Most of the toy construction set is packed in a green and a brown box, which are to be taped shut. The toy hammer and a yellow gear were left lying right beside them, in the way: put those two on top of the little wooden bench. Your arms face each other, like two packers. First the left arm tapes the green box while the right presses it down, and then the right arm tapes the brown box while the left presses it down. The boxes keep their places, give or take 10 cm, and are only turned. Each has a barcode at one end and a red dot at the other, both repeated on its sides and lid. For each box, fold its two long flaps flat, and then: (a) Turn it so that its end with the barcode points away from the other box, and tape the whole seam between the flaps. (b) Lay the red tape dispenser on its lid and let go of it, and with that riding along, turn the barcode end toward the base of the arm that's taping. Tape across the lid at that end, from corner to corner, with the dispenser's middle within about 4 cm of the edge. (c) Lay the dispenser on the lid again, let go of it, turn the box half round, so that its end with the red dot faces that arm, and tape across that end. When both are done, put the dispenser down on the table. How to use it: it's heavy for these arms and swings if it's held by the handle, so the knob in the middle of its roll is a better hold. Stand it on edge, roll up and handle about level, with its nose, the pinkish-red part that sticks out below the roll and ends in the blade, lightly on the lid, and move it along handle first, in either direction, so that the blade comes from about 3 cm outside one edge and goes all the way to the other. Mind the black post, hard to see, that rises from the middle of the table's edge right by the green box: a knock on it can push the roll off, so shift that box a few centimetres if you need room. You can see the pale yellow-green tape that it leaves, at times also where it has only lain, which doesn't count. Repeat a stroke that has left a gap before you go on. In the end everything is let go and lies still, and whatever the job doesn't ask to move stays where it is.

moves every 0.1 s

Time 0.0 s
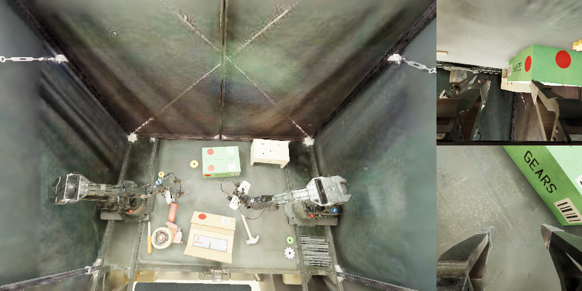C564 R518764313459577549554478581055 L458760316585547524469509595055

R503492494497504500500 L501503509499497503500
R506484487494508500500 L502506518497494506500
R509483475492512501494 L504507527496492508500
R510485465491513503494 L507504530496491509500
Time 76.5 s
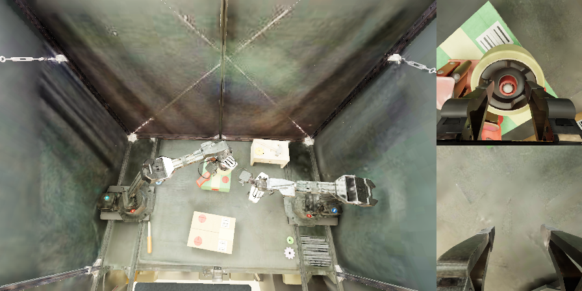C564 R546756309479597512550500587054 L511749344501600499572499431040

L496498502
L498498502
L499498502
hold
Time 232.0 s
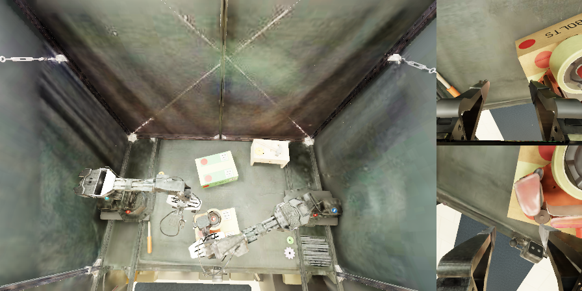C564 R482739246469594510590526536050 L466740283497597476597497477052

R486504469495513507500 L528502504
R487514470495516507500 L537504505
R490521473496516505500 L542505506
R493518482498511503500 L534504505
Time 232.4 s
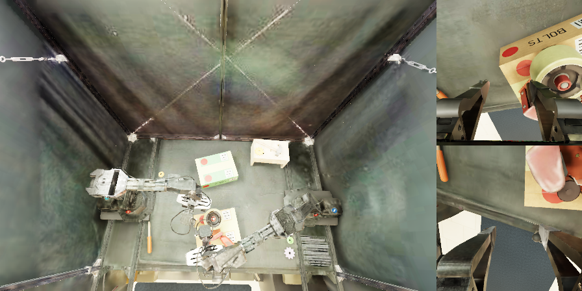C564 R478744237465593511593534516050 L477742284497597476597497477052

R496519491499510501500 L534504505
R499521497500511500500 L538504506
R500524498500512499500 L542505506
R501524498500511499500 L544505507
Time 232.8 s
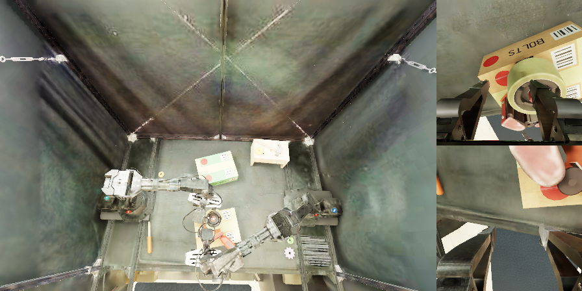C564 R477752236467593515594534500050 L489745286497597476597498477052

R502522498500510499500 L545504507
R503521499501509500500 L544504507
R503519500501508499500 L544504507
R504518500501506499500 L544505507
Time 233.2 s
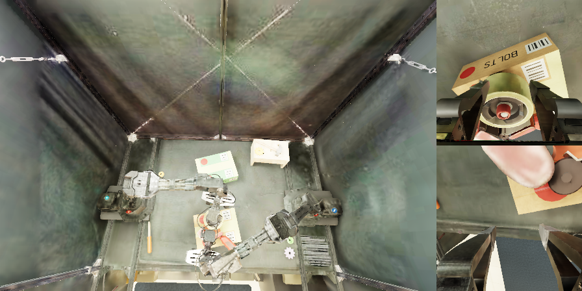C564 R477757236468593518593534489050 L502748288497597476597498477052

R504518500501506499500 L543504507
R504517501501504499500 L539511505
R504517500 L535516503
R504515501502501499500 L531518502
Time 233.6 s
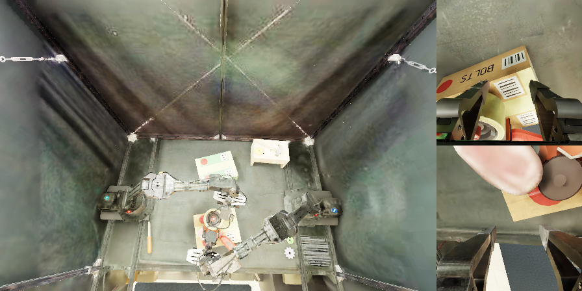C564 R477762236469593520593534483050 L515754290496597476597498477052

R504511500 L520508501
R504510500 L511507500
R504510499 L507508499
R504511499 L506511498
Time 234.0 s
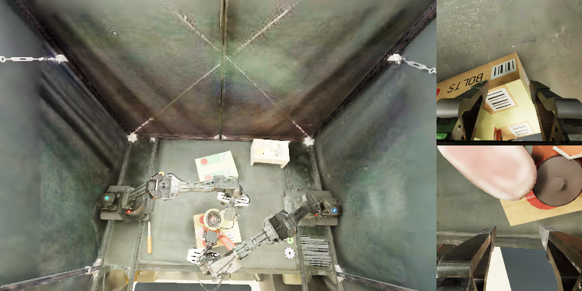C564 R478764237469593521592534482050 L520760290497597476597498477052

R504510500 L503512497
R504510500 L501510497
R503508500 L500506497
R503507499 L500504497
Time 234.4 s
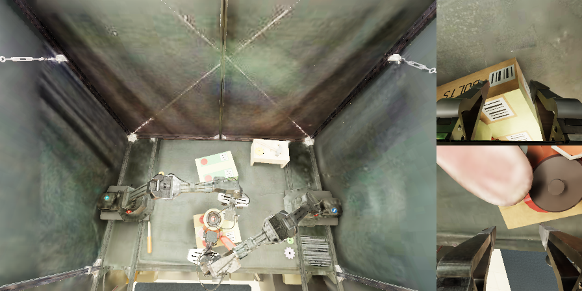C564 R478766237469593521592534482050 L520764290497597476597497478052

R504507500 L500504496
R504509500 L500504496
R504508500 L499505496
R504508500 L499504496
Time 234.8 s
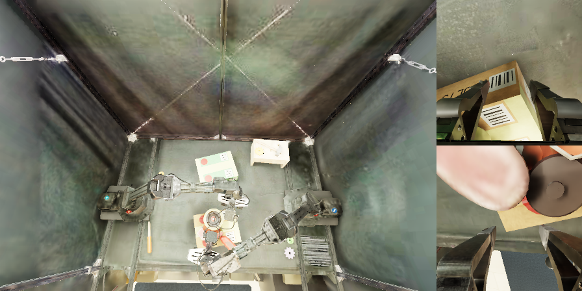C564 R478768237469593521592534482050 L520767290498597476598497478053

R504506500 L499501496
R503505500 L500498496
R503504500 L500496496
R503504500 L500496496
R503504500 L500496496
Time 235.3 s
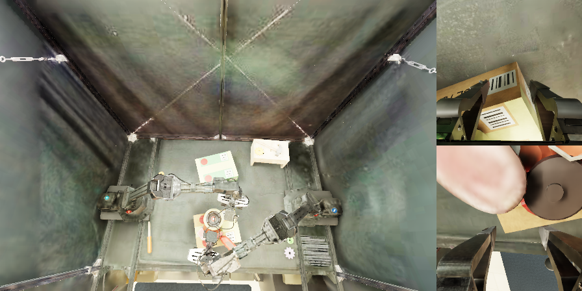C564 R478768237470593521592534482050 L520768290497597476598497478052

R503503500 L501495496
R503502499 L500496496
L500496498
L500496498
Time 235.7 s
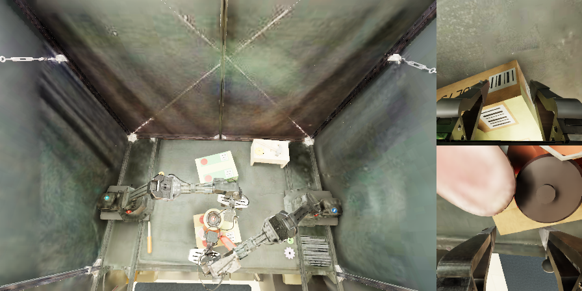C564 R479769237470593521593533483050 L520768289497597476597497478052

L501496500
L501495500
L501495500
L501496500
L501498500
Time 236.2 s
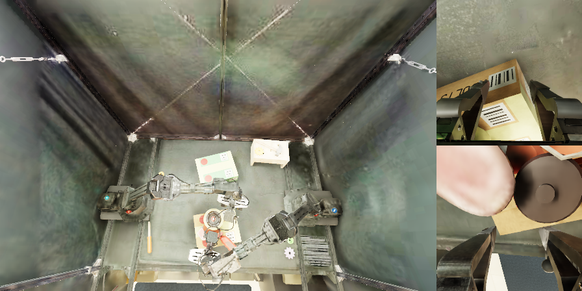C564 R479769237471593521593533483050 L520768289498597476597497478053

hold
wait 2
R502499504 L498500497
R504499507 L496500493
R508495507501497499500 L491500493499496501500
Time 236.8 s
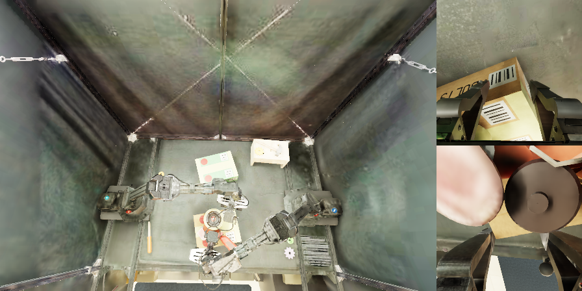C564 R480771237471593521593533484051 L520767288498597476597496477053

R511493506503493498500 L486501494499492502500
R516493501506488496500 L483501501499487503500
R519494498509485494500 L480501504499483504500
R521494496510484492500 L478502503499482504500
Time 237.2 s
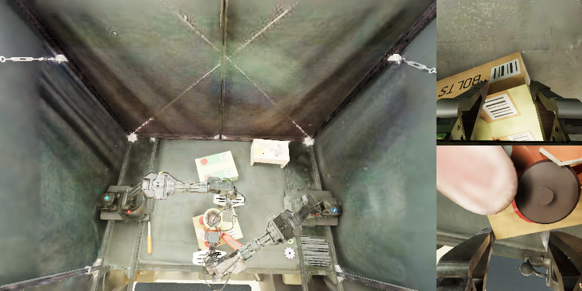C564 R485770237472593524596529502052 L515767290501597476600498496053

R522495496510483491500 L477503504499481503500
R523495497510483490500 L476504503499480502500
R524495499511484490500 L476504503499480502500
R525496501510484490500 L475504502499479502500
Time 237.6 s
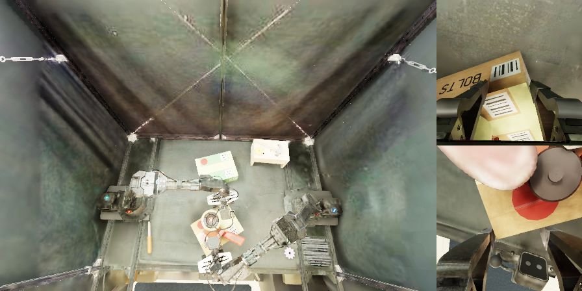C564 R492769234476592530595516527052 L508766292507597476598498521054

R523496502510484490500 L474505501499479502500
R523496504508484491500 L474506499499478502500
R523496505507483492500 L474507498499478502500
R522496507505482495500 L474507495499479502500
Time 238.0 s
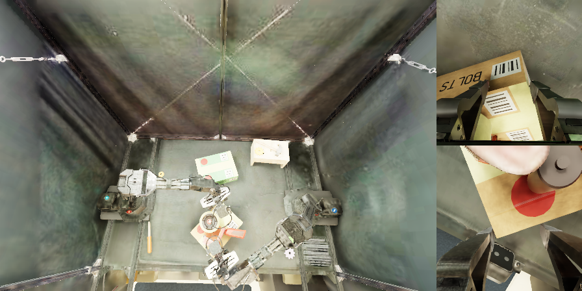C564 R501768234478592533587503550052 L500765293514597478588498548054

R521497507503481497500 L474507495499479502500
R521498509501480499500 L474508492499479502500
R521497510500480500500 L474509489499479502500
R521498511500479500500 L474509487500480502500
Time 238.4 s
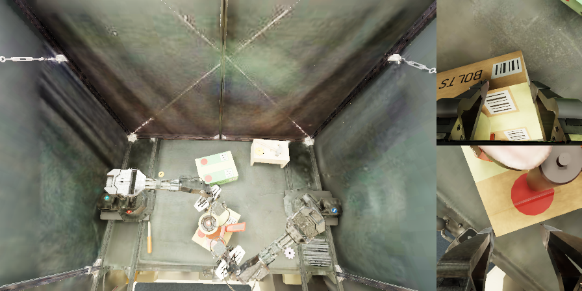C564 R507768235472591529573501568052 L493765293519596482572499569054

R520499513500479500500 L474509486500481502500
R519499515500479500500 L475509484500481503500
R518500517500480500500 L476510483500481503500
R517500519500480500500 L478510481500481503500
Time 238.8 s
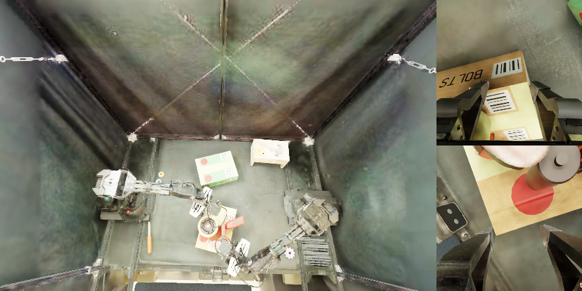C564 R515767238465591520551501586052 L485765290523596487550500586054

R515500521500480501500 L478511480500481502500
R513501524500480500500 L480510480500480502500
R512502526500481500500 L480510480500481503500
R511503528500482499500 L482510478500481503500
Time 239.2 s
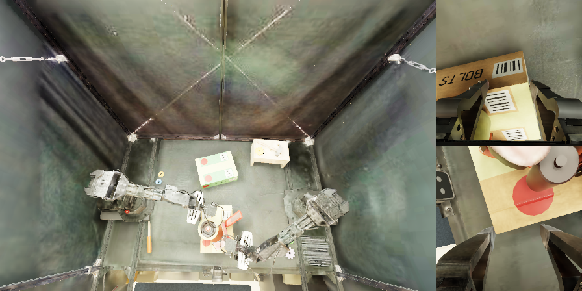C564 R522766243459591507519501598052 L479765284526596494520501598054

R510504529500482499500 L483511477500481503500
R508503530500482499500 L485510476501481502500
R507504531499483499500 L486510475501482502500
R505505532499483499500 L488509475501482502500
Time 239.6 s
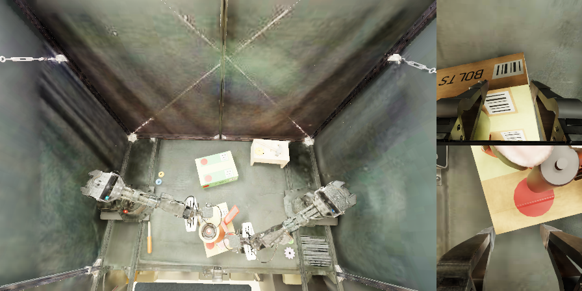C564 R526766248459591498493500600052 L474765278526597499495502600054

R504505533499484499500 L489509475501482502500
R501505535499484499500 L492508474501482502500
R500504534498485499500 L494508474501482502500
R499504534498485499500 L498509473501481502500
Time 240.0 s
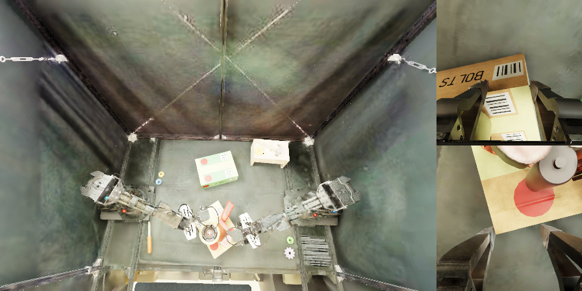C564 R528766257462591485462499592052 L470765269523597506465502594054

R498504532498485499500 L501508473502481502500
R495504532498485499500 L504507473502481501500
R494504532498485499500 L506507473501481501500
R492504532498485498500 L509507474502481501500
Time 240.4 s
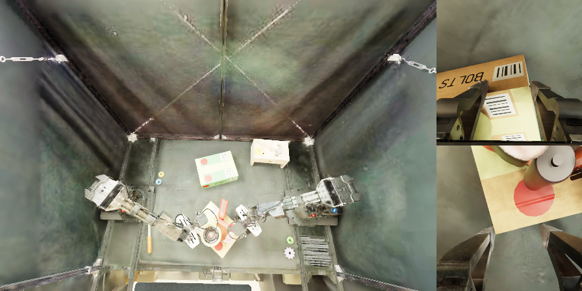C564 R529766265466591477440498580052 L469766262520597511443502582054

R490504530498485498500 L511507476502481501500
R486503528497484498500 L512507477502481501500
R484502527497484499500 L514506478502480500500
R481502527497484500500 L516507480502480500500
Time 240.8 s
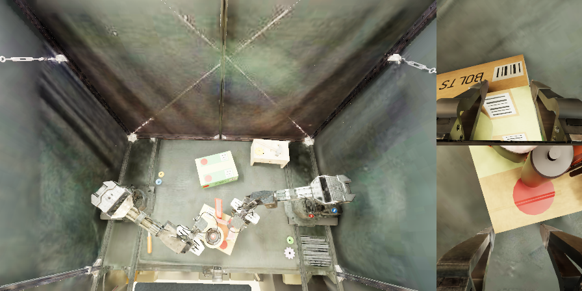C564 R527767274476592468419499559052 L472766252515598517421501562055

R480501526498484500500 L517507481502480500500
R479502524498483499500 L518507483502479501500
R479502522498482499500 L520507485502479501500
R477502521498482499500 L522507487502478501500
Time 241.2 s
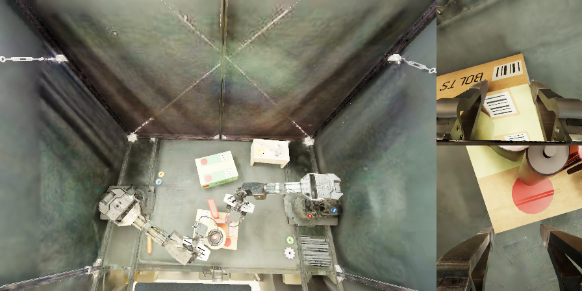C564 R522767281486592463406500535052 L476765244509598519408501539055

R477501518498483500500 L522507489503479500500
R483502513498489500500 L517508495503486500500
R484502510498491500500 L516508498503488500500
R485503508498492499500 L516508499503489500500
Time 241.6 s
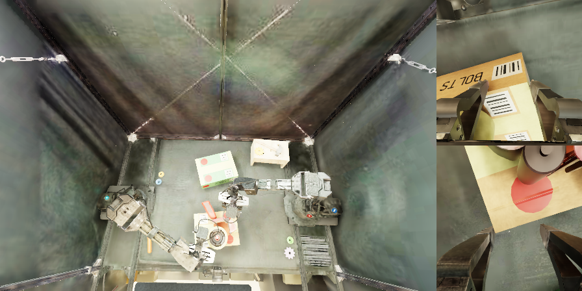C564 R518767286493592461402500518052 L479765240505598521402500521055

R486503508498492499500 L516508499502489500500
R488502506498496500500 L512509503503493500500
R493503504 L509508505503497500500
R496503503498503500500 L505508505
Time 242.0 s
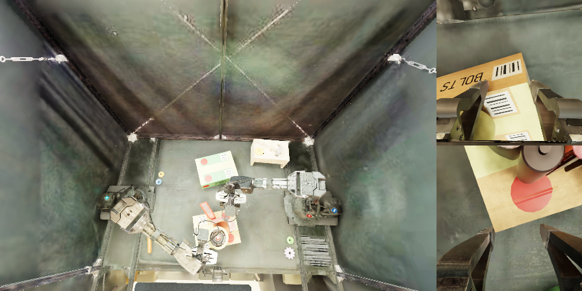C564 R516767287496592461401500511052 L481765239503598521401500514055

R499503504498505500500 L503509504503501500500
R502503506498507500500 L500508503502503500500
R505502505498508500500 L497509503503505500500
R505500503498507500500 L497508504503504500500
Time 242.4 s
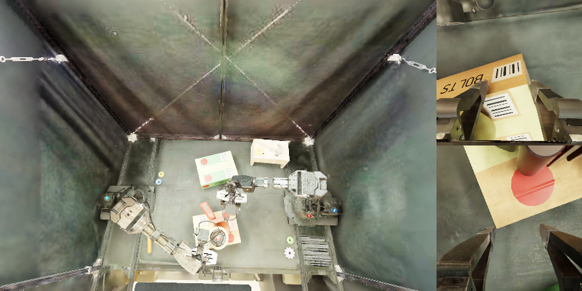C564 R517767289494592462401499515052 L481766238504598521401501516055

R502499501498505500500 L498505504503503501500
R500500500498503499500 L499505504503502501500
R499500500498503499500 L499505504
R499500500498503499500 L500505504
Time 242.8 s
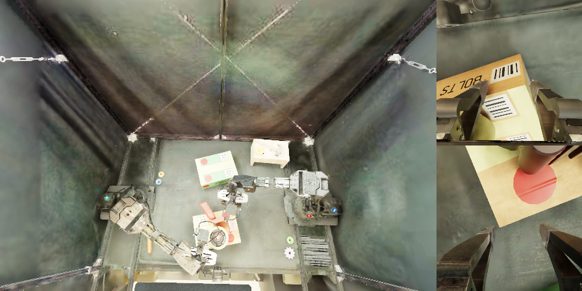C564 R517767289493592462401499516052 L481766238504598521402500518055

R499500500498503499500 L500504504
L499505503
L499505502
L499505502
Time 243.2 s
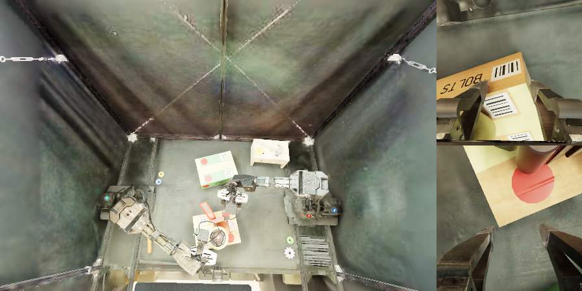C564 R517767289493592461402500518052 L481766239505597523402501519055

L499504501
L499504501
L499503500
L500502501
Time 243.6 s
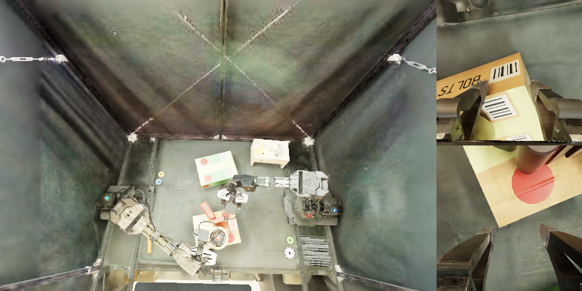C564 R517767289493592460402500519052 L480767239504597523402500519055

hold
hold
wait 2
R499495501 L500491500
R500491501 L499483499
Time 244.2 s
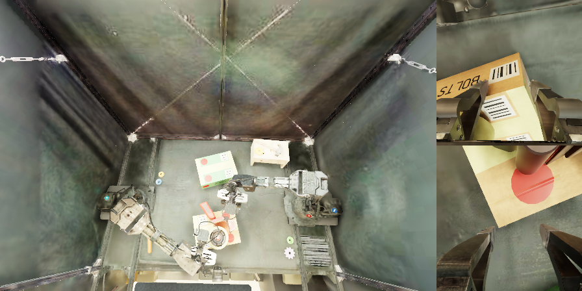C564 R517767289493591460402501519052 L480767239503597524402499519055

R500486501 L499477498500503499500
R500481502 L501471495499507497500
R500475501501498502500 L502473495499513495500
R500472501502497503500 L502477494499518494500
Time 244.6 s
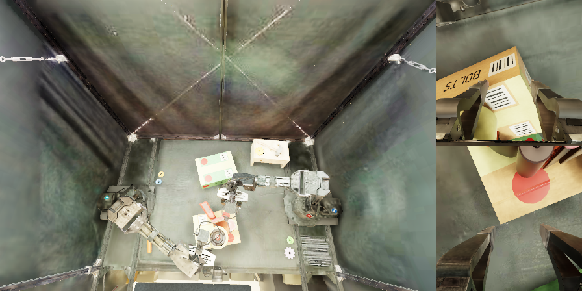C564 R518763289494591460402502518052 L479762240505597525404498526055

R499469499504494503500 L500483493499521494500
R498468497506492502500 L498487494500522494500
R497469492507489502500 L498488495501522494500
R496470486507488503500 L498488495501522494500
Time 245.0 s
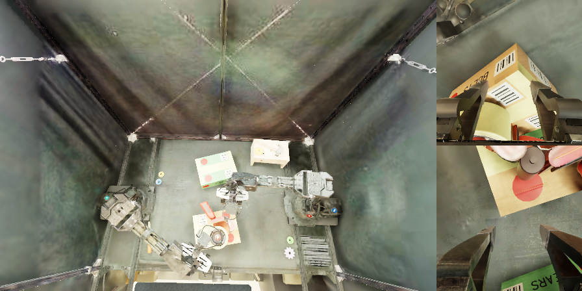C564 R517754289497594465400500510052 L479759239517596523416502553055

R494472481506488503500 L497489494500522495486
R492475479506489503500 L497491494500521495486
R491478477506489503500 L496491494500521494482
R491482475507489502500 L496492493500522494489
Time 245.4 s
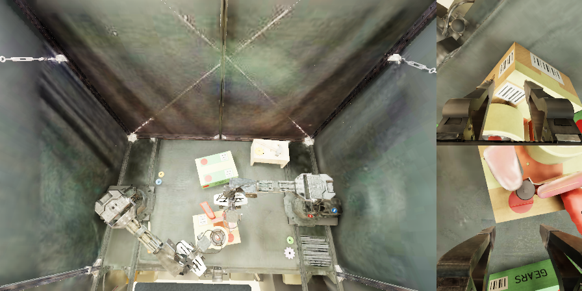C564 R514746282498596471400497497052 L478758238527594519432504574035

R491486474507489502495 L496492493500522494484
R491489474507489501495 L496493493501522495489
R490490474506489501494 L496493494501522495483
R490490474506489501500 L496494493500522495488
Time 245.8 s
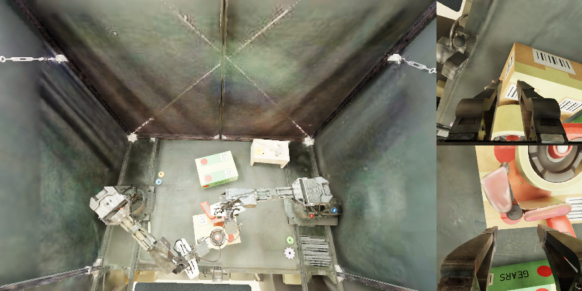C564 R511742274500598478401497485045 L476757236535593513455505589016

R490490474507489502495 L496494493500522495488
R490489474507489502500 L496495492500522494493
R490489473507489502500 L496495492500522494492
R490489473506489501500 L495496492500522495500
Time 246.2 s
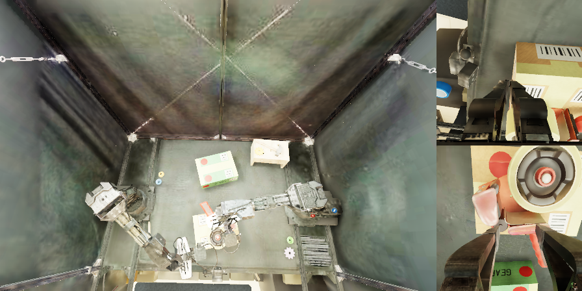C564 R507738266501599485404497473042 L475757235541591504480504598000

R490489474506489501500 L496496492500522495500
R490490474507489502500 L495496493500521495500
R490493474507489502500 L495496492500521495500
R490496474506489502500 L495497492500520496500
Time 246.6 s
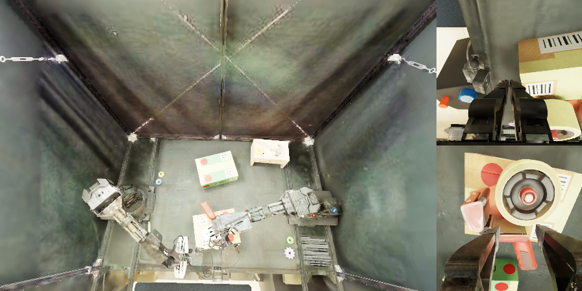C564 R504736259501600492407498464042 L473757234545589496504502600000

R494497481504492502500 L497496493499514497500
R496502488504493502500 L498496494498512497500
R497506491504493502500 L498496495499512497500
R497507492504493502500 L498496495499511497500
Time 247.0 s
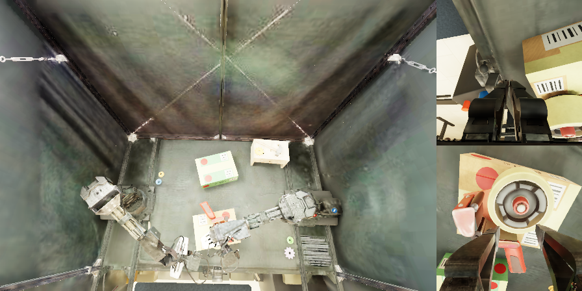C564 R502738254502600497410500456042 L472757232546588488524500597000

R498506492503494501500 L499496497499508497500
R499505493502496501500 L500496497498506498500
R499505495501497502500 L501496497498506498500
R499505496501497502500 L501497497498506498500
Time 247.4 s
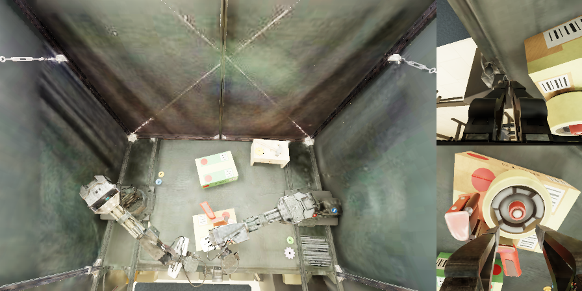C564 R501740253501600498411500453042 L471757232546588484533499594000

R501507496502496501500 L501497498498505498500
R502505496502497500500 L501496498498504498500
R503504496501497500500 L501496499
R503502497 L501496499
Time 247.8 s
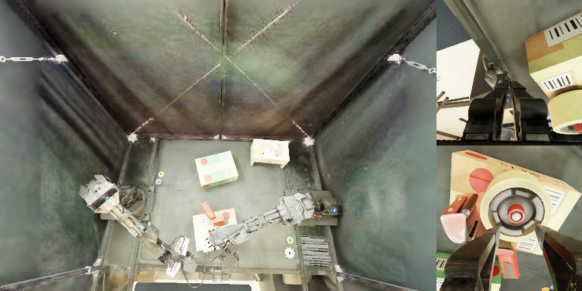C564 R500742252501600499412500452042 L470757231546587482538499593000

R503501498 L502496499
R503499498 L502496499
R503498498 L502497499
R502497497 L501498499
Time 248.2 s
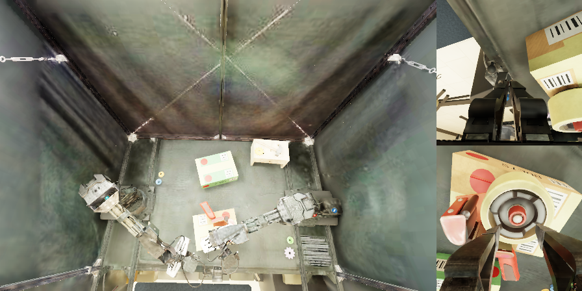C564 R501743252501600500413501452042 L471757231546587481537500593000

R501497498
R501497499
R500496500
R500496500
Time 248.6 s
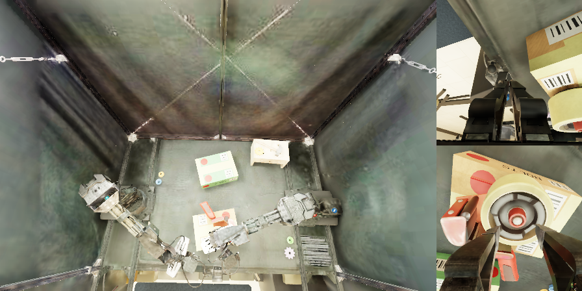C564 R501743252501600500413501451042 L471757231546587481537500593000

R500497500
hold
hold
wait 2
R500503500
